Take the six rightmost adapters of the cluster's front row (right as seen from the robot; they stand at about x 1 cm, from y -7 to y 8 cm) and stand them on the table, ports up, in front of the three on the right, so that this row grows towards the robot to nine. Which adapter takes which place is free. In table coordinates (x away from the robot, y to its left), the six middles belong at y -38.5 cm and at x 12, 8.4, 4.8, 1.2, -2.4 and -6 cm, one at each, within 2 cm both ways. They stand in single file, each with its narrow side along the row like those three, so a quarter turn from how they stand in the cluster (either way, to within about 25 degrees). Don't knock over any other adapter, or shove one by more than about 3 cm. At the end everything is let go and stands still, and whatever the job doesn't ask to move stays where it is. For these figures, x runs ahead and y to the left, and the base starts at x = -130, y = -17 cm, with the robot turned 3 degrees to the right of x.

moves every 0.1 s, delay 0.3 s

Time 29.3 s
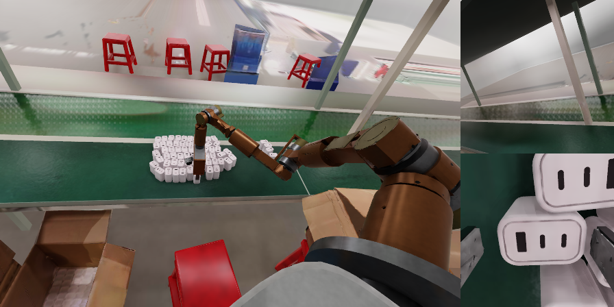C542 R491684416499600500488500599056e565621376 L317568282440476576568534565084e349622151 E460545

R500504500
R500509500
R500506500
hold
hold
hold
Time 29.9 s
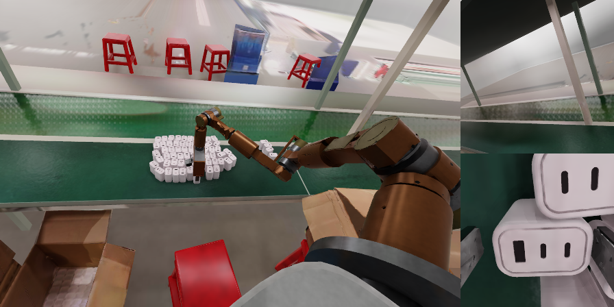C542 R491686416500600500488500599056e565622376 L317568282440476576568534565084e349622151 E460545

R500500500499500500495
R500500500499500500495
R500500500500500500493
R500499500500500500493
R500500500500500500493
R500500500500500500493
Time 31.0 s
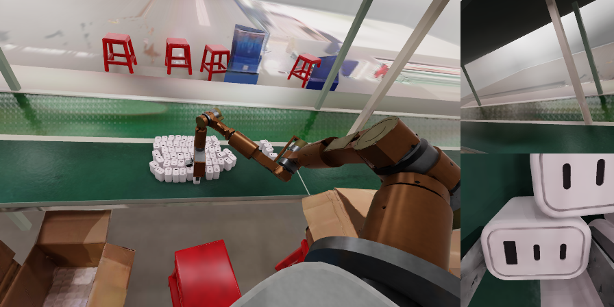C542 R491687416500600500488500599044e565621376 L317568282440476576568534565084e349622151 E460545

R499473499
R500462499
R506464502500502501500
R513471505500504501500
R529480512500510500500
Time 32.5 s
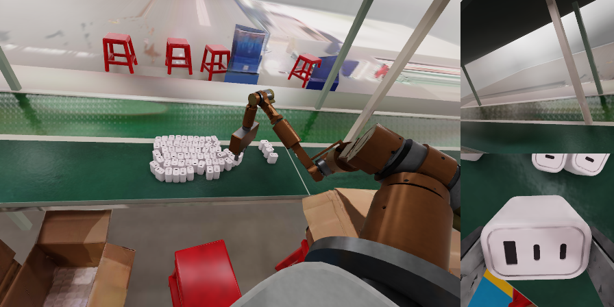C542 R542666434499600500566501576044e597620377 L317568282440476576569534565084e349622152 E460545

R563502524500529499500
R555506522500524500500
R548510520500519500500
R535517515500514500500
R526522512500510500500
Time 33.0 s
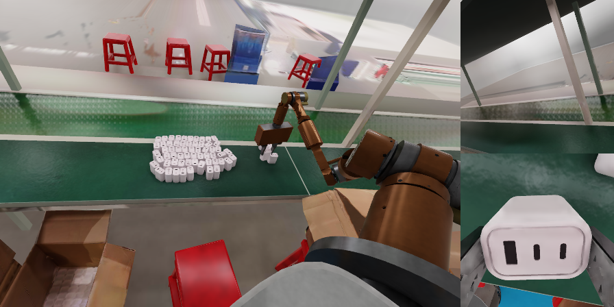C542 R575668446499600499595501530044e608620374 L318568282440476576569534565084e349622152 E460545

R513529507500505500500
R504533504
R500528502
R499521502
R499514502
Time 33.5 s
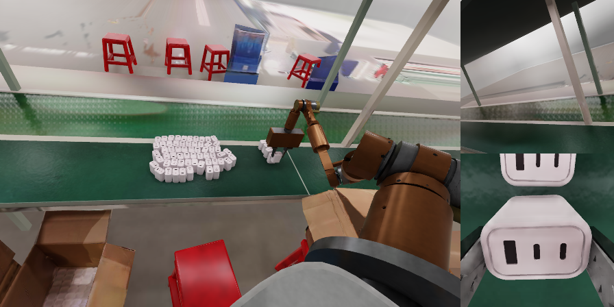C542 R587680452499600500599501514044e610621372 L317568282440476576569534565084e349622151 E460545

R499510501
R500505501
hold
hold
hold
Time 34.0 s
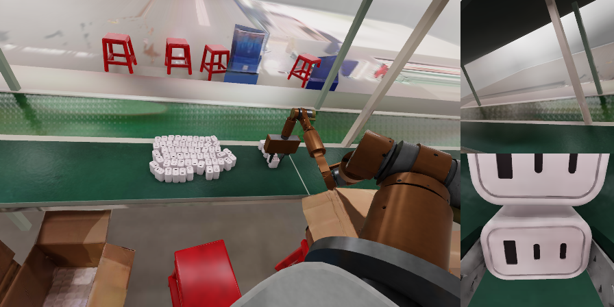C542 R587687453499600499599501514044e608622371 L318568282440476576569534565084e349622152 E460545

hold
R500500500500500500517
R500499500500500500517
R500500500500500500505
hold
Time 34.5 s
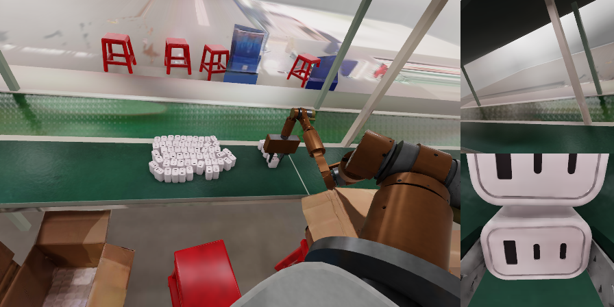C542 R586687453499600500599501514055e607622372 L317568282440476576569534565084e349622151 E460545

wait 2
R500493500
R500487500
R500475500
R500464501501499499500
R495464500502495499500
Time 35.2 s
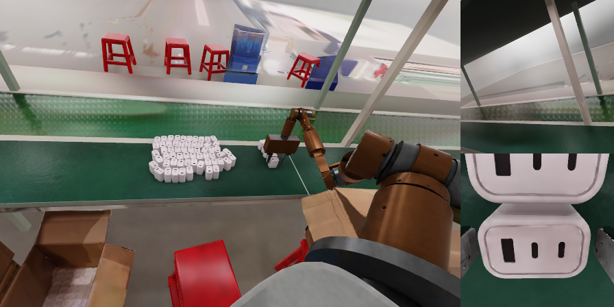C542 R586686452499600499599501515061e608622372 L317568282440476576569534565084e349622151 E460545

R489468497502493499500
R478475492503491498500
R468481490503489498500
R455489485504484497500
R444493481505479496500
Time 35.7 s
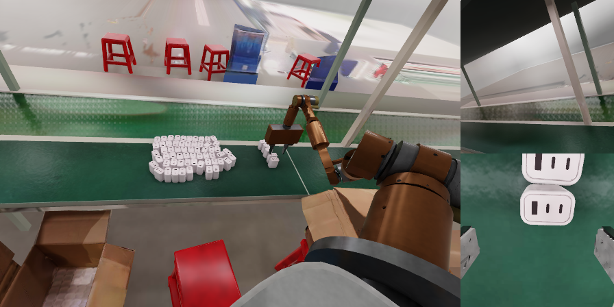C542 R582668451502600503597498524061e609620374 L317568282440476576569534565084e349622152 E460545

R439497479506476496500
R437498479507474495500
R436500478507472495500
R436499479508471495500
R436499479508471495500
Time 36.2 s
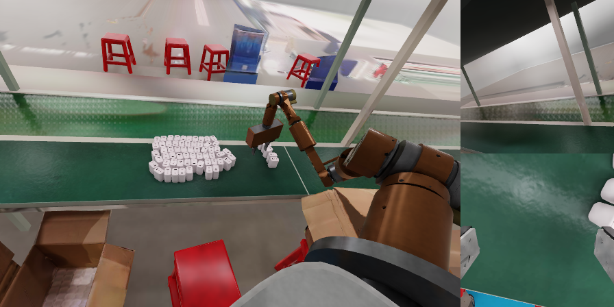C542 R553665442507599513580487558061e602622374 L317568282440476576569534565084e349622151 E460545

R435498479507471495500
R435498479507472495500
R435498479508473495500
R435499479507475496500
R435498479506477496500
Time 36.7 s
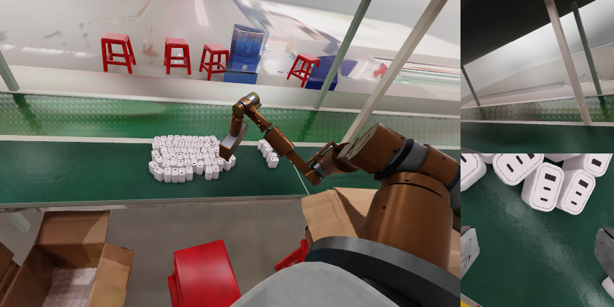C542 R519665431505595530537471588061e588622376 L317568282440476576569534565084e349622151 E460545

R437499479505480497500
R439501479505483497500
R450506483503488498500
R458510486501493499500
R476518491
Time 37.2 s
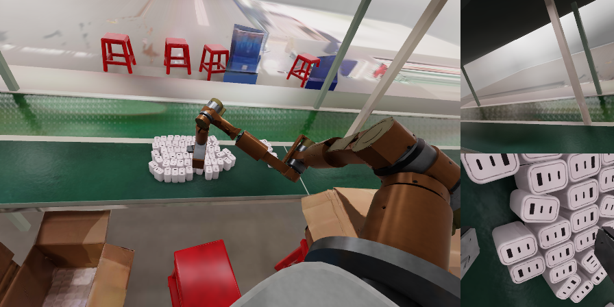C542 R486666421498591541497459591061e570622376 L317568282440476576568534565084e349622151 E460545

R488522495
R496518499
R500512500
R500508500
R501508500
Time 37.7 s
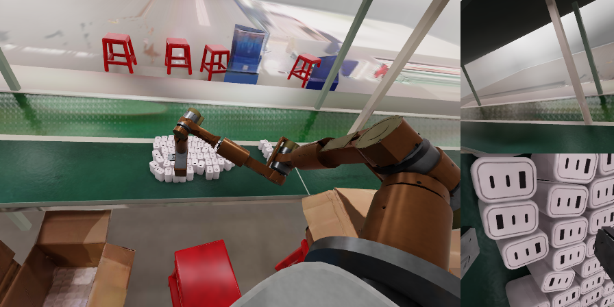C542 R474674417496591542490458590061e559623372 L317568282440476576568534565084e349622151 E460545

R500504500
hold
hold
hold
R502505500
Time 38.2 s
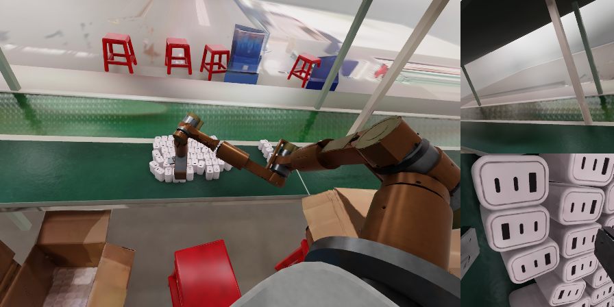C542 R474677417496591541490458590061e559625371 L317568282440476576568534565084e349622151 E460545

R504510500501501501500
R503515500
R501518500
R500514499
R500509499
R500504500
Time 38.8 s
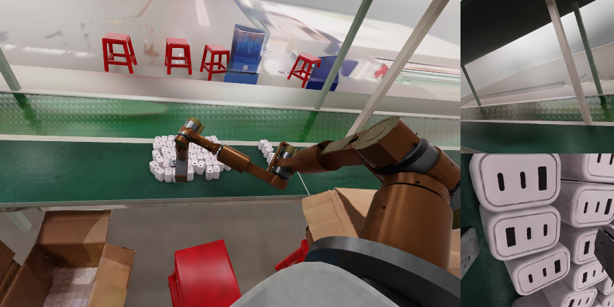C542 R475682417495590542492457590061e560626370 L317568282440476576568534565084e349622151 E460545

hold
hold
hold
R500504500
R501508499
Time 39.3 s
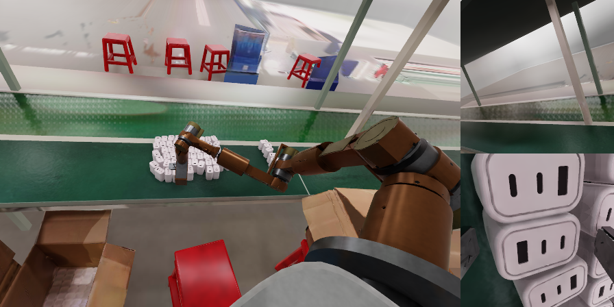C542 R475685417495590542492457590061e561627368 L317568282440476576568534565084e349622151 E460545

R502507496
R501504494
R501502492
R501501491
R501501492
R501501494
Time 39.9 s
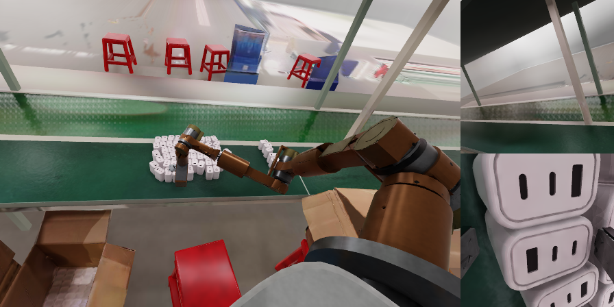C542 R475687416495590544492456590061e561628367 L317568282440476576568534565084e349622151 E460545

R501500496495500499500
R500499498491500498500
R500496500485500498500
R500495501481500498500
R499494502480500498500
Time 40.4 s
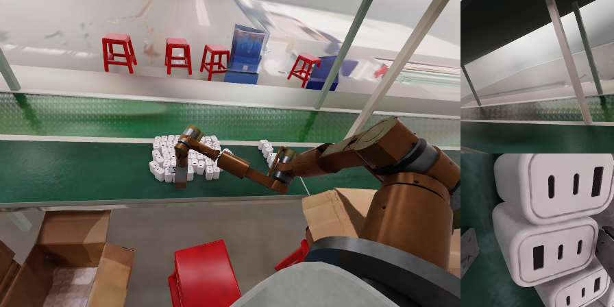C542 R475687414496593538492462592061e559627368 L317568282440476576568534565084e349622151 E460545

R498492503480500498500
R498493502485500499500
R498495501491500499500
R500498501496500500500
hold
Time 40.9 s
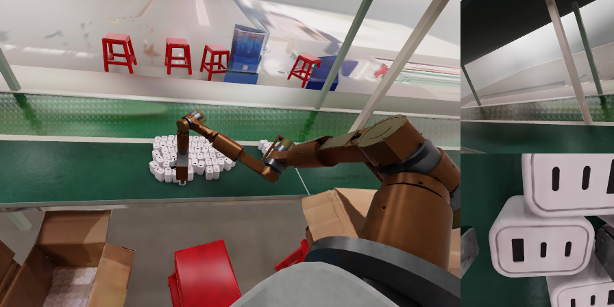C542 R475685413499600504490496599061e553621373 L317568282440476576568534565084e349622151 E460545

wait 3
R500503499
R500506499
R500504499
hold
hold
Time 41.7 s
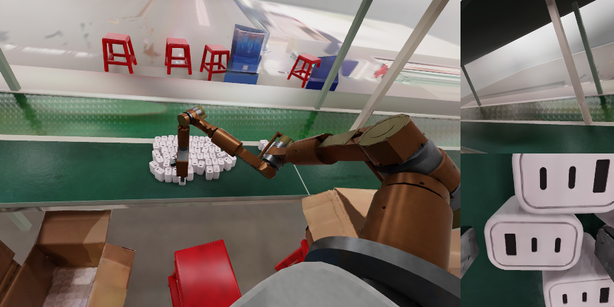C542 R475686413499600500490500599061e551619375 L317568282440476576568534565084e349622151 E460545

hold
R500500500500500499495
R500501500500500499495
R500501500499500500493
R500499500500500500493
R500499500500500500493
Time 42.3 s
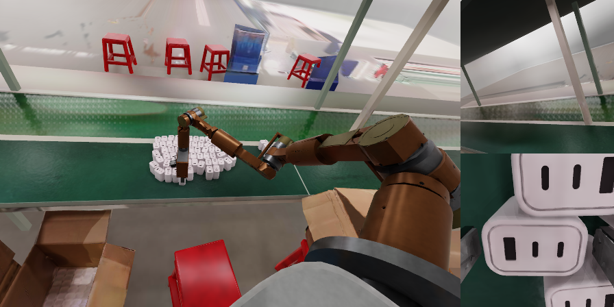C542 R476686413500600500490500600057e551619374 L317568282440476576568534565084e349622151 E460545

R500500500500501500493
R500500500500500500493
R500500500500500500493
R500499500500500500493
R500499500500500500493
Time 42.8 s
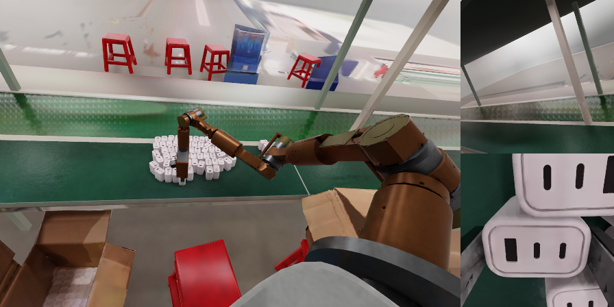C542 R476687413500600500490500600045e550619374 L317568282440476576568534565084e349622151 E460545

R500500500500500500495
R500493500500500500495
R500485500500500500507
R499473499
R500463499
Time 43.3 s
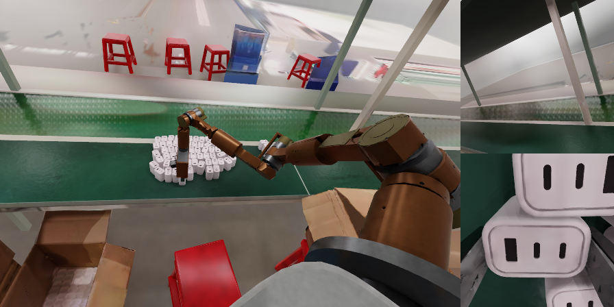C542 R476686412501600499490501599043e551618375 L317568282440476576568534565084e349622151 E460545

R505465501500502500500
R512472503500503500500
R529480508500507500500
R543485512500512500500
R557493516500518500500
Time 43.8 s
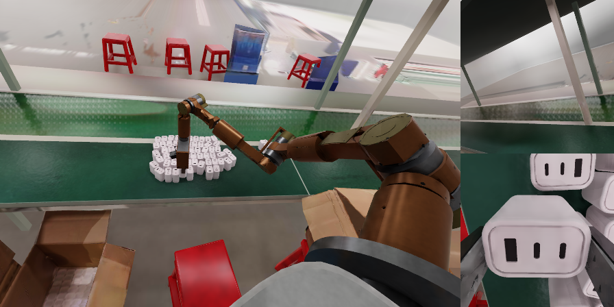C542 R477670413500600499492501600043e555616378 L317568282440476576568534565084e349622151 E460545

R564497518500521500500
R569501519500524499500
R568501519500527499500
R568501518500529499500
R568501518500529500500
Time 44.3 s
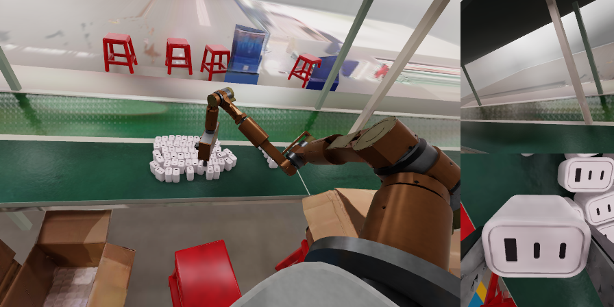C542 R507666421500600499527501596044e575619379 L317568282440476576569534565084e349622151 E460545

R568501518500529500500
R567501518500530499500
R567501517500529499500
R567500517500528500500
R567501518500527500500
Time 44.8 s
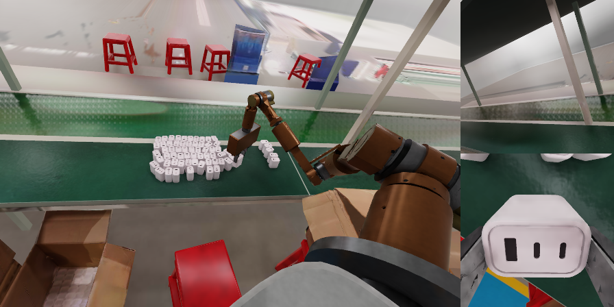C542 R542666430499600499574501568044e597623374 L317568282440476576569534565084e349622151 E460545

R566502518500525499500
R558506516500520499500
R551510514500516500500
R538517511500512500500
R527522509500509500500
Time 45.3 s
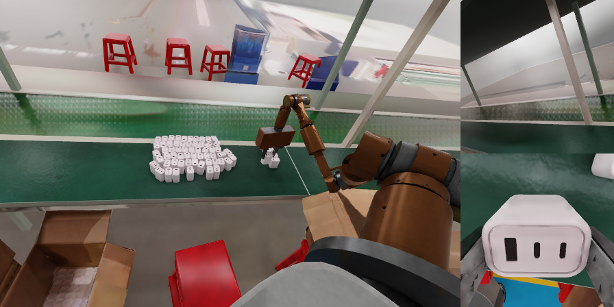C542 R576667438500600500596500528044e610624368 L318568282440476576569534565084e349622152 E460545

R514528506500505500500
R504533504
R500528502
R500521501
R499514502
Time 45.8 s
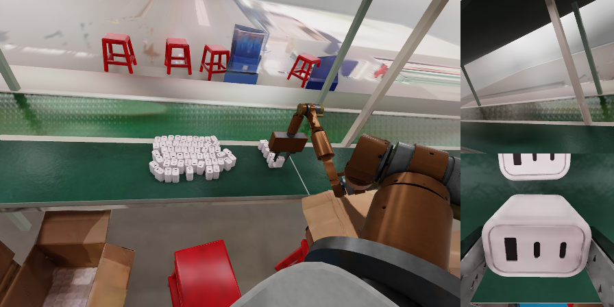C542 R588679443500600500599500514044e614625365 L317568282440476576569534565084e349622151 E460545

R499511501
R500505501
hold
hold
hold
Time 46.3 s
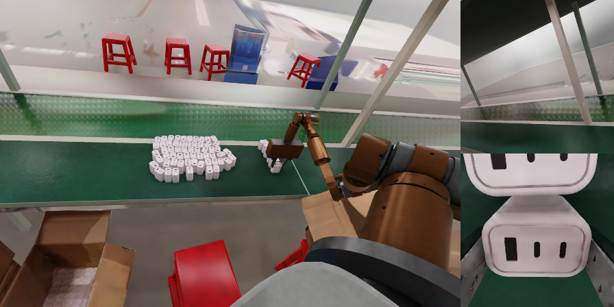C542 R588687443500600500599500514044e612627364 L317568282440476576569534565084e349622151 E460545

R500500500500500500532
R500499500500500500532
R500499500500500500514
hold
hold
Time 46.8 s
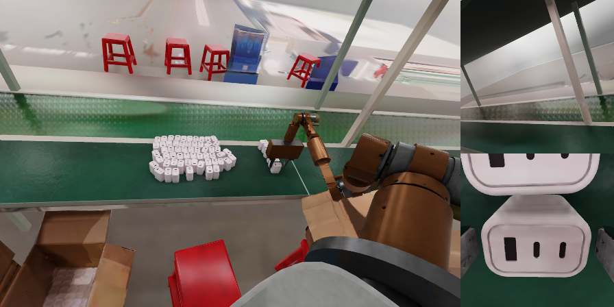C542 R588687443500600500599500514075e612627364 L317568282440476576569534565084e349622151 E460545

hold
R500494500
R500487500
R499477500
R498468500
R488469498
R479473495
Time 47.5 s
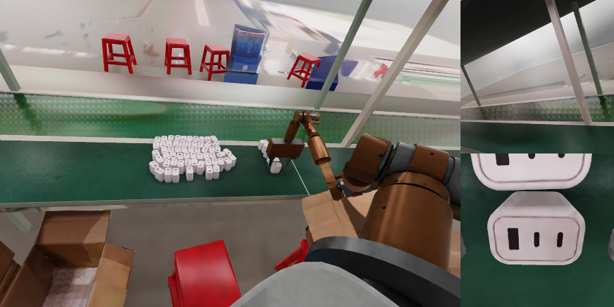C542 R588682443500600499599500514075e612626365 L317568282440476576569534565084e349622152 E460545

R465480492500499500500
R455486489
R444492486500498500500
R437497484500497500500
R434499483500497501500
